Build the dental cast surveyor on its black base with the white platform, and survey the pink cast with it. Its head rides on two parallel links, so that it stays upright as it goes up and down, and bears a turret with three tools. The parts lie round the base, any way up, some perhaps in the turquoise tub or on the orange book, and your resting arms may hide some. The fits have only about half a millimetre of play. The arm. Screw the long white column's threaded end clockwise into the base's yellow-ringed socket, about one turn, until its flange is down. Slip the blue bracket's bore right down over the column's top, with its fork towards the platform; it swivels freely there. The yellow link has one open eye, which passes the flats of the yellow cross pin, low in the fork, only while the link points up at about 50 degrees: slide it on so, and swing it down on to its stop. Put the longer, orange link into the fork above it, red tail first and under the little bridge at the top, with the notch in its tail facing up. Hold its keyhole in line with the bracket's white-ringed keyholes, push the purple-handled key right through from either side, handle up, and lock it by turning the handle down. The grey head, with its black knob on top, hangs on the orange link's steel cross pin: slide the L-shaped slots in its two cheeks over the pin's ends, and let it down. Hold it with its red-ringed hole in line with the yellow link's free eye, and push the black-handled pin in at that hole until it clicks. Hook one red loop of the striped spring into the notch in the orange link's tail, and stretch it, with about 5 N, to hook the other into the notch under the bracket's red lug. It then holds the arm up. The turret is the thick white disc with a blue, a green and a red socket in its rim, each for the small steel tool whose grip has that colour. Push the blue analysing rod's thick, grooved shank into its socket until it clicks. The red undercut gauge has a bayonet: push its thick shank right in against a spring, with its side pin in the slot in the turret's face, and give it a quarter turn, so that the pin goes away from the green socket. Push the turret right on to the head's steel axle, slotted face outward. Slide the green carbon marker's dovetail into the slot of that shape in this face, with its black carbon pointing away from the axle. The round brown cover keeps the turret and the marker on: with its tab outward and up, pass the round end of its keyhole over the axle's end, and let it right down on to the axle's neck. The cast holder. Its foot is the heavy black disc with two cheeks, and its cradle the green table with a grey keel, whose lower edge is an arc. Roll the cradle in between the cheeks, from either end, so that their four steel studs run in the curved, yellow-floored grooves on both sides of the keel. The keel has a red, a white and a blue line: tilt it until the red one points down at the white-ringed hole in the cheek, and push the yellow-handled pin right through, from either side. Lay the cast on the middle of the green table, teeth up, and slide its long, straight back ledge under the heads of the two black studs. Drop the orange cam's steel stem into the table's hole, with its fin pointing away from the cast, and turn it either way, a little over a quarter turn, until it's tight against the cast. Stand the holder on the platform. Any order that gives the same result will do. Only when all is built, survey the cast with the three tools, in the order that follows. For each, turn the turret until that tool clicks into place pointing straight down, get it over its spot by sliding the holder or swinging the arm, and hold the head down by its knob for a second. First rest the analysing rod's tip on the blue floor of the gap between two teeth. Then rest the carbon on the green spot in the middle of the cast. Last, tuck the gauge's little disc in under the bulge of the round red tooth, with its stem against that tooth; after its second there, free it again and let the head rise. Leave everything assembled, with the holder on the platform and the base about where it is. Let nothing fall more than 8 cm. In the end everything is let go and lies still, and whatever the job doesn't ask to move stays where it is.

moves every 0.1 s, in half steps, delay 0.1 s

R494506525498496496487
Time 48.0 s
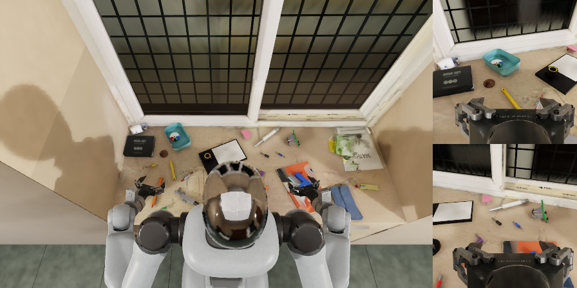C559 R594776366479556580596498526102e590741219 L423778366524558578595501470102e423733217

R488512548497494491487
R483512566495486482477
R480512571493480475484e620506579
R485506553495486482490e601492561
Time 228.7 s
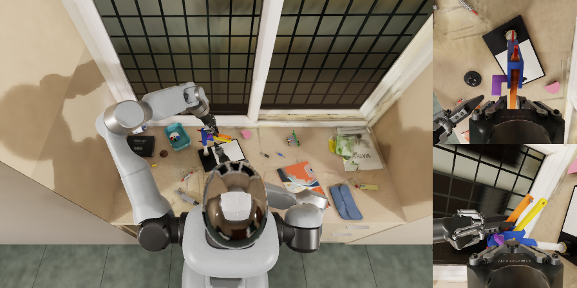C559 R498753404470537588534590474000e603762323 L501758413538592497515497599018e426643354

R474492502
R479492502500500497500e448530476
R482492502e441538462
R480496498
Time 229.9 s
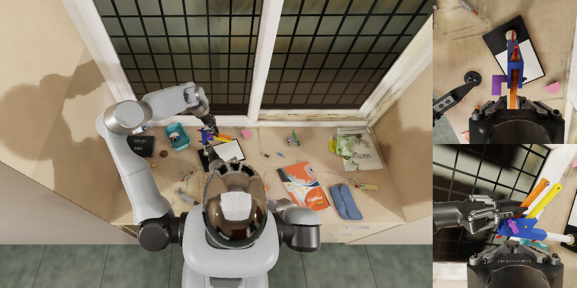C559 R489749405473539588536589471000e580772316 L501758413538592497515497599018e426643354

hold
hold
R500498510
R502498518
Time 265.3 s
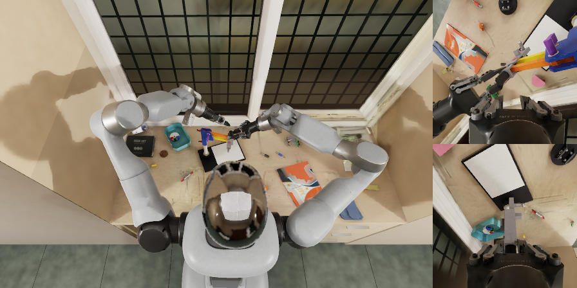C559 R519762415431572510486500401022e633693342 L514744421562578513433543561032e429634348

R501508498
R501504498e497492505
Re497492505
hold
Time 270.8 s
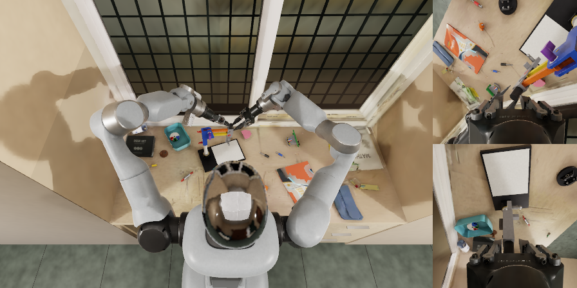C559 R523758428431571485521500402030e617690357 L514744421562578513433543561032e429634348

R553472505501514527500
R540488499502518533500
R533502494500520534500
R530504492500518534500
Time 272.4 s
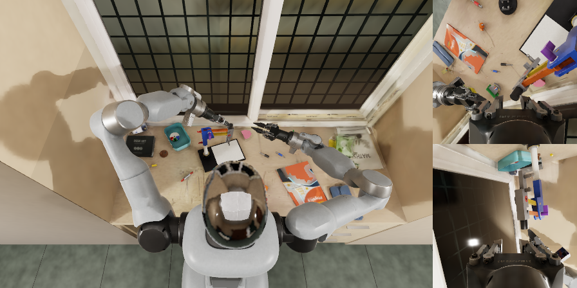C559 R546757427409496540461484409030e642713321 L514744421562578513433543561032e429634348

R515516489483522527500e506532463
R516516491483522527500e504534463
R519516491483524527500
R516516491483524525500
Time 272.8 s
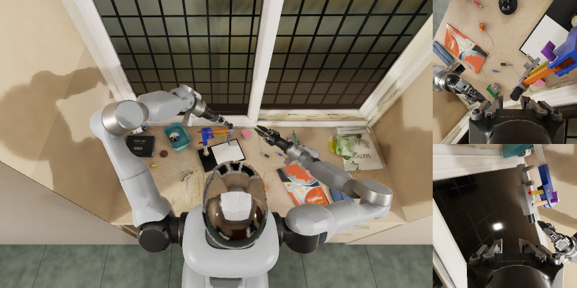C559 R550760426419484557451465420030e644718314 L514744421562578513433543561032e429634348

R514516490483522525500
R514514490482522526500e500526466
R514518490478522524500e500526461
R515516489477522526500
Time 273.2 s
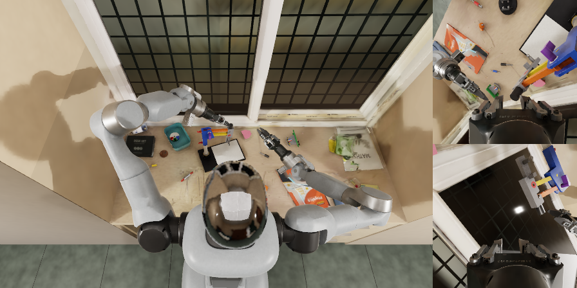C559 R553763425434480572446446436030e644722309 L514744421562578513433543561032e429634348

R514512490478520524500
R511516491477518523500
R513514492477520523500e498518467
R514514490476520524500e498522464
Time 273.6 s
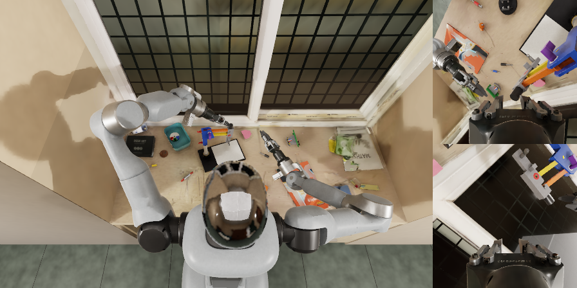C559 R557767423450483585448428455030e644724304 L514744421562578513433543561032e429634348

R512516489474518526500
R509514491476518524500
R513514492475518522500
R511512491475516522500e496514471
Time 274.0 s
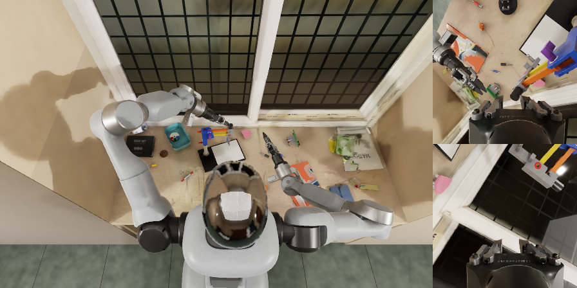C559 R560771421465493593457413477030e644727299 L514744421562578513433543561032e429634348

R513512492474516523500e497518466
R511516491474516526500
R507514493474514526500
R509516494473512525500
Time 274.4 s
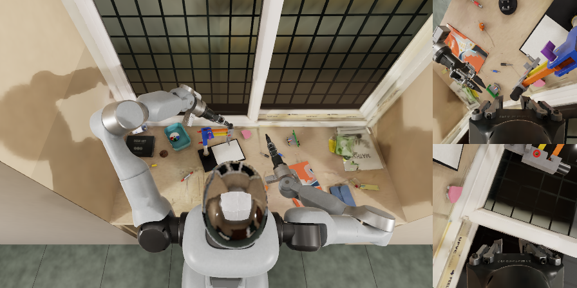C559 R563774420477507597471404500030e644728294 L514744421562578513433543561032e429634348

R511512495474512523500
R512514494472512522500e497508476
R512512494472512522500e497512473
R512512494473512525500
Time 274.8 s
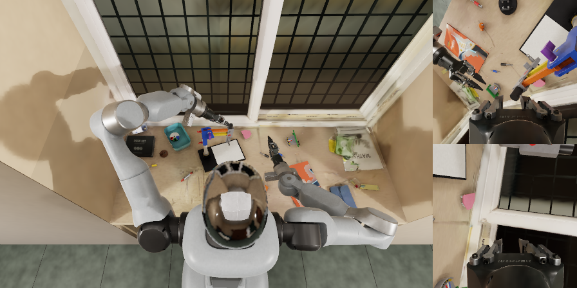C559 R565778418483522596485403519030e645728292 L514744421562578513433543561032e429634348

R511514495474510526500
R512514496473508525500
R515516496474508523500
R516512499476508524500e499504487
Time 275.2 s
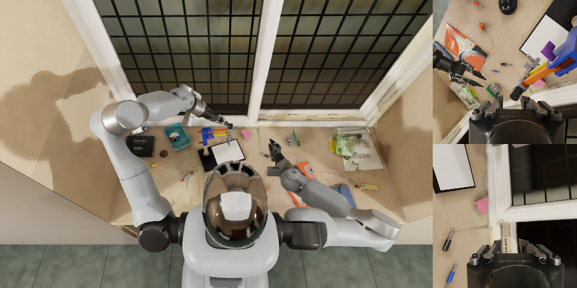C559 R567782416484541590508410543030e645727289 L514744421562578513433543561032e429634348

R514518498473506525500e498506486
R516520499473506528500
R517520500474506526500
R523522499473506525500
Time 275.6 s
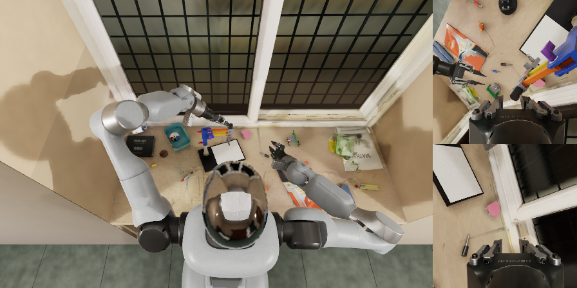C559 R569785415477555581526424559030e645727288 L514744421562578513433543561032e429634348

R522520500474506526500
R524520504476506524500
R520524502476504527500
R520524502478504528500
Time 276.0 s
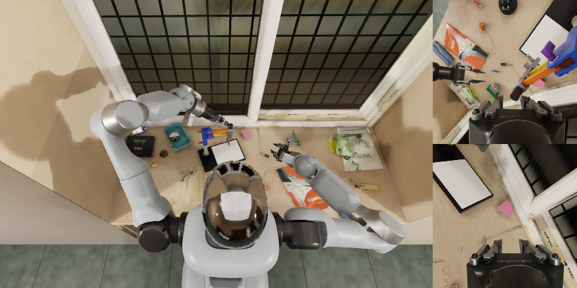C559 R571789413469564570539441571030e646726288 L514744421562578513433543561032e429634348

R523528502477502530500
R520530502477502530500
R523532506479504530500
R517532504480502532500
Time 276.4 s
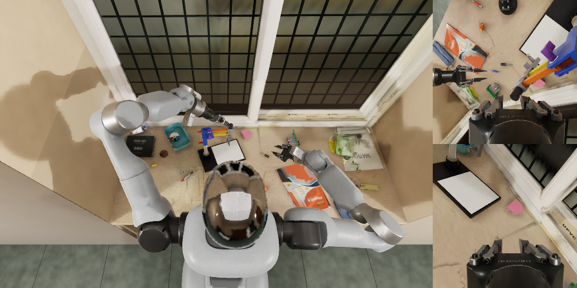C559 R573793412453567558551467580030e645727289 L514744421562578513433543561032e429634348

R518540503482500533500
R518542505482500533500
R513554506483500527500
R506554512489502519500
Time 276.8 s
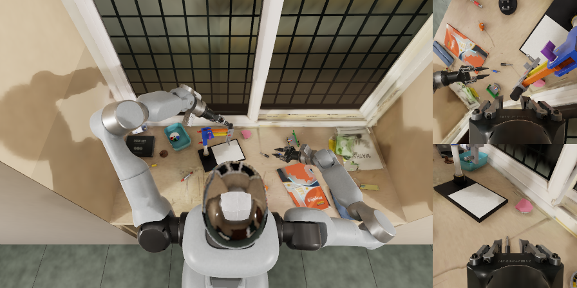C559 R576800412437561548554491583030e641734292 L514744421562578513433543561032e429634348

R500550507491502516500e469546517
R499530504496502509500e479532510
R499524509
R497522508
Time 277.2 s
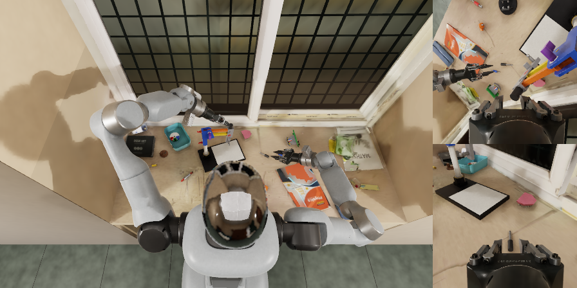C559 R576807413432557545555500583030e637741295 L514744421562578513433543561032e429634348

R493524507
R494518505
R497516505
R497514505
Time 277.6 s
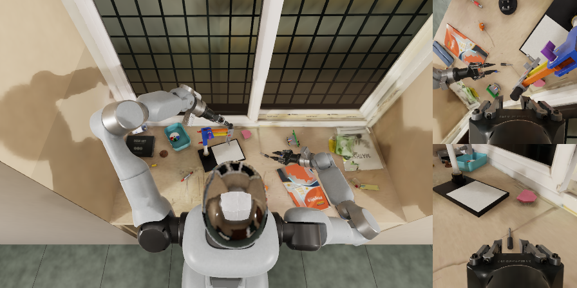C559 R575811414432557545555500583030e635743296 L514744421562578513433543561032e429634348

R497514505
R494514505
R497512505
R498506503
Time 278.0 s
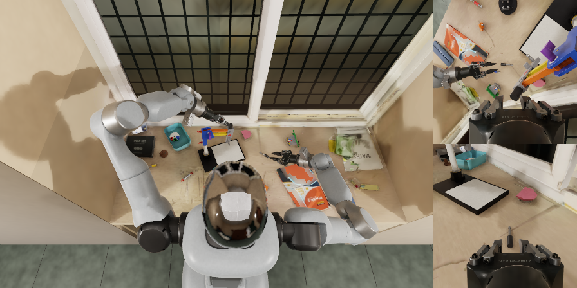C559 R575813414432557545555500583030e634744296 L514744421562578513433543561032e429634348

R500502503
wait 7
R496506502
R492512504
R489516505
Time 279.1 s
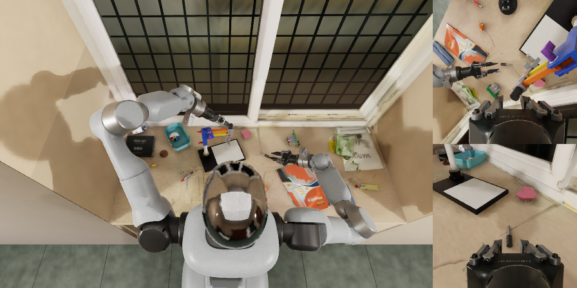C559 R574815415432557546556500583030e634745297 L514744421562578513433543561032e429634348

R489516505
R491516506
R492514504
R495510504
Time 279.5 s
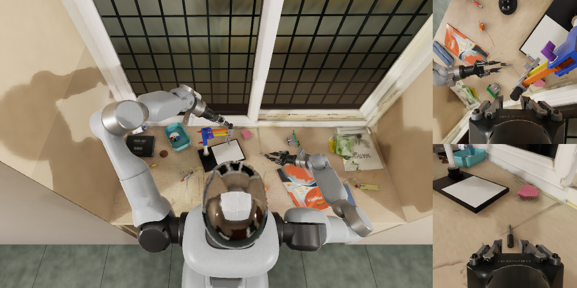C559 R572818416432557546556500583030e632747298 L514744421562578513433543561032e429634348

R496510502
R495510504
R495512504
R495508504
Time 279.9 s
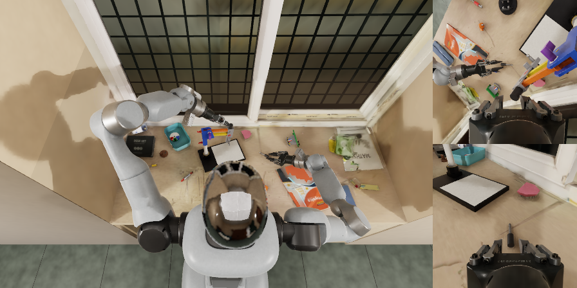C559 R571820416432557546556500583030e631748299 L514744421562578513433543561032e429634348

R496506502
hold
hold
hold
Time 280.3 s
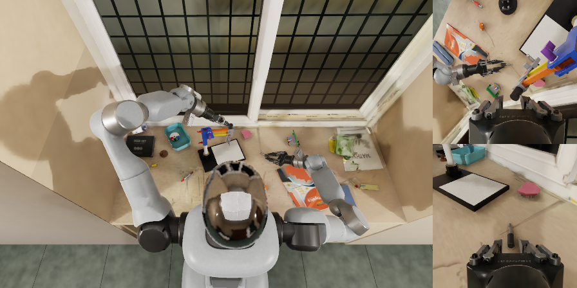C559 R570821417432557546556500583030e630749300 L514744421562578513433543561032e429634348

hold
R500500500498500499470
R500500500498500499470
R500498500500500500481
R498498499500500500489
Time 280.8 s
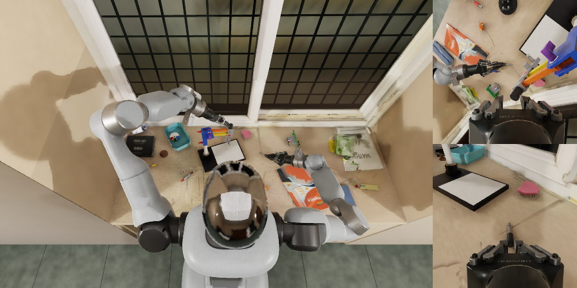C559 R570821417432558546556500583012e630749300 L514744421562578513433543561032e429634348

R498498499500500500489
R498500499500500500489
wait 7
R502472501 L495512504510510502500
R502444501 L491524506519520504500
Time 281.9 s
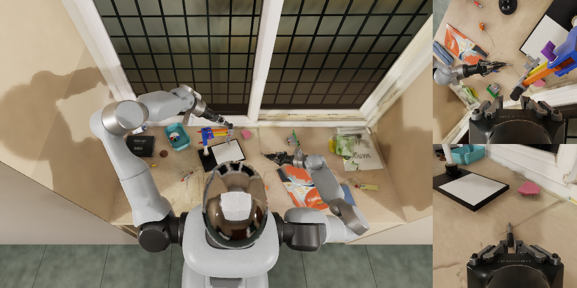C559 R570821417432558545556500583012e630748300 L514744421562578513434542562032e429634348

R498424499502502501490 L492524501518524505500
R491424491500504503490 L491518499517522504500
R488442489 L495508504515516503500
R480446483499508504490 L494510501512514504500
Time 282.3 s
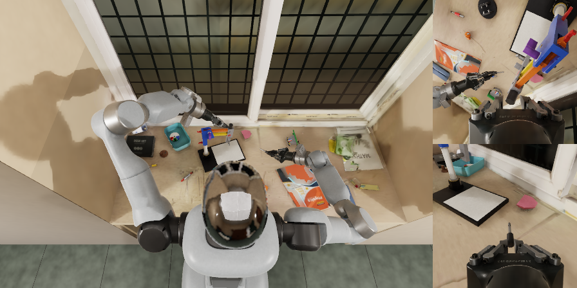C559 R569807416432557547558501582012e634744296 L513748422561578514444530577032e428636349

R468444475498514506490 L496510499512518504500e491510503
R461442465498514506490 L496510499514518505500e489510505
R455444464499516509490e502500445 L499506504516516501500
R452450464499518509490e496506443 L499506504516518501500
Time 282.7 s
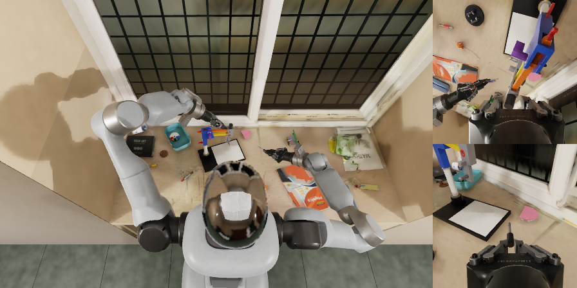C559 R564797412436555553566505575012e637741288 L511750422560578515453520586032e428637350

R446452462498518510490 L497510500515518503500
R441452462498518510490 L494510501514518505505
R441454462498520510490 L497510500514518505505
R441458462496520512490 L499510502515518503500
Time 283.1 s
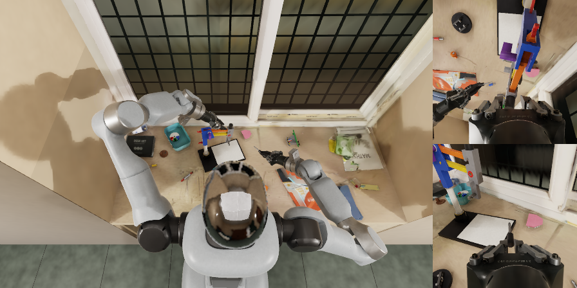C559 R555788406441552562576511564012e635743278 L511752422560578516465508593034e428637351

R439458462498520513490e486508464 L503518502515516503500
R436458465498522513490e488508472 L508524503512516504500
R441466466498518510490 L509524501509514504500
R437466468496518512490 L515528506506506502500
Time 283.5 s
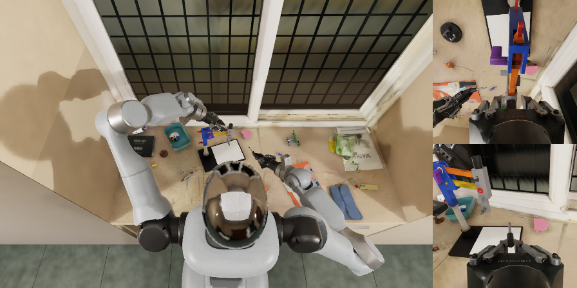C559 R546781401448550569584517551012e632746271 L512755422560578516476499597036e430638352

R435466471496522512490e461536485 L524534507e504528522
R438466474498518513490e473524496 L525534503e500532522
R433466480498518513490 L513516502
R432466489496524512490 L502502504
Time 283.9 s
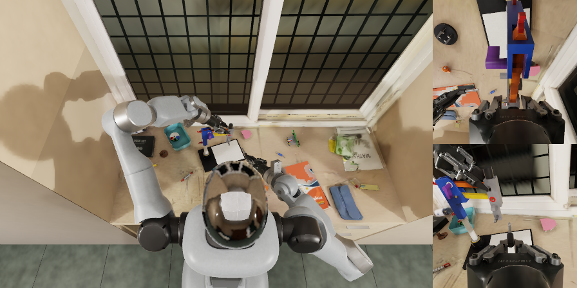C559 R534775396456548576590526535012e623754268 L516762423560578516479496598036e431643356

R434466490498518513490e445548520 L499498504
R443472512499512512490e468534546
R459484530499510504490
R462486534501508506490 Le486508500
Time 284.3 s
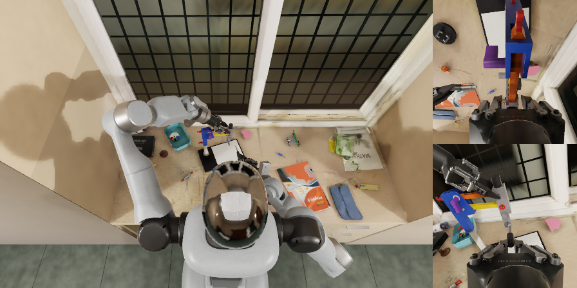C559 R525770396463547580592532523012e613763271 L516762423560578516478496598036e431643356

R471492528499506504490e485516553 Le484510501
R484498516e517496549
R493498517
R497502518
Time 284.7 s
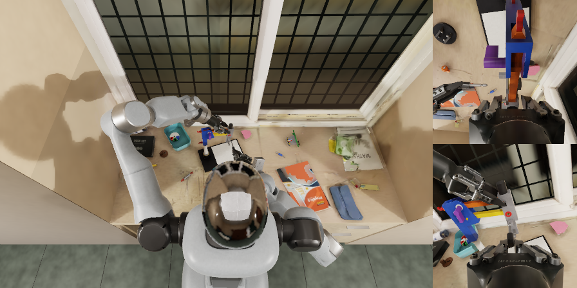C559 R519768401466546582592535519012e608767280 L516762423560578516478496598036e429644357

R496502519e523488540
R496500517e531482543
R501502516
R500502514
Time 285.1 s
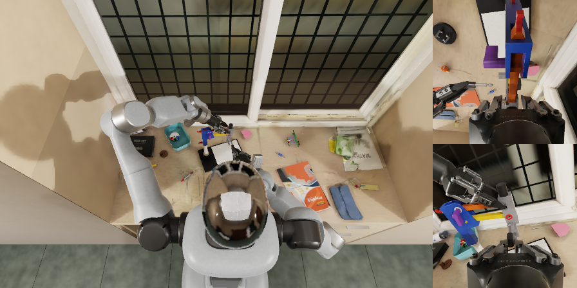C559 R518768405466546582592535519012e612765288 L516762423560578516478496598036e429644357

R498502513e517488529
R496502512e521484532
R501502508 Le490506500
R502502504 Le490506500
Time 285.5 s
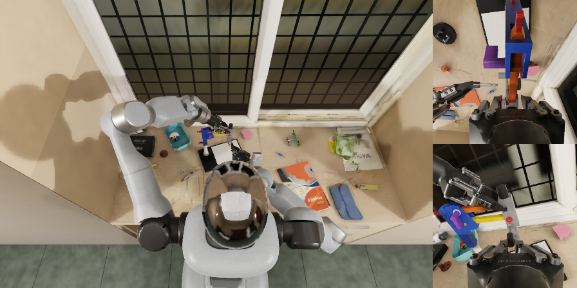C559 R518768407465546582592535519012e614764292 L516762424560578516478496598036e429645357

hold
R503502502
R503504502
R502504501
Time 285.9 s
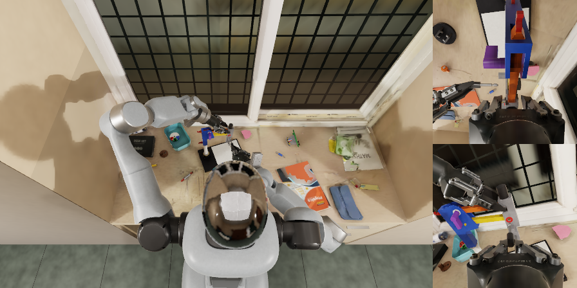C559 R518768407466546582592535519012e614763293 L516762424560578516478496598036e428645357

hold
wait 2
L507508500501500496500
L513514502500502493500
L512516501499502492500
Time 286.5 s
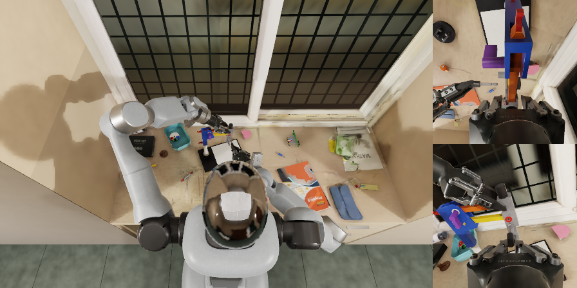C559 R518768407466546582592534519012e614763293 L516762424561577517478496597036e428646357

L509510504
L508510503
L509508501
L510508500
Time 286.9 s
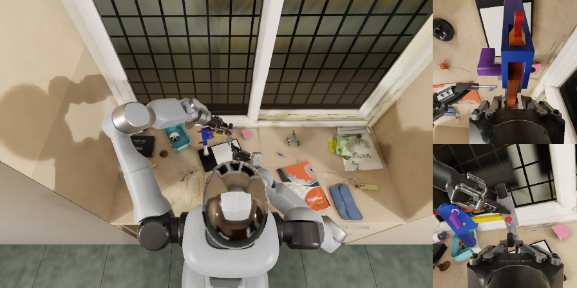C559 R518768407466546582592534519012e614763293 L518765424564575516478498598036e428649359

L512508501
L512508501
L507504500
L504500501
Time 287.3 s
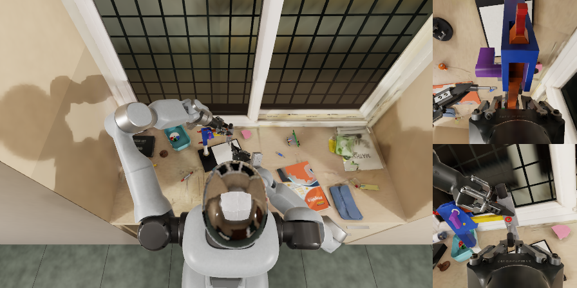C559 R518768407466546582592534519012e614763293 L519767424564575516479498598036e429651360

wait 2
L504500498
L504500498
hold
L501500498500500500464
L501500498500500500464
L501500498500500500475
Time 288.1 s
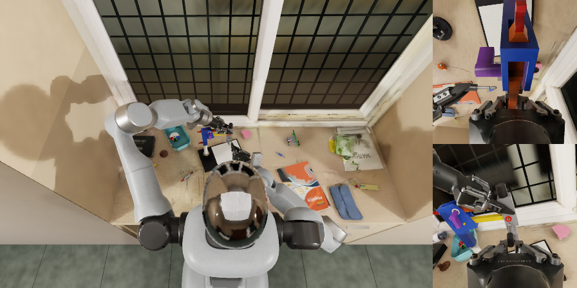C559 R518768407466546582592534519012e614763293 L520767425564575516478497598026e429651360

L501500498500500500476
L501500498500500500476
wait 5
R500498507 L503498500501502491490
R499498512497500500490 L504496501504502481490
R498500513496500499490 L500500500502500487490
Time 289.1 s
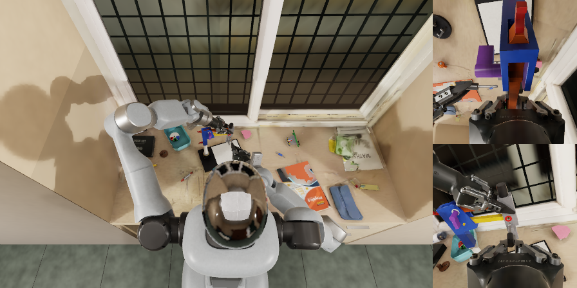C559 R518768408466547582592534519013e615763294 L520766425567572517479497598025e428651360

R498498513496500499490e512486538
R498498510e522480538
R502498511
R499500509497498498490
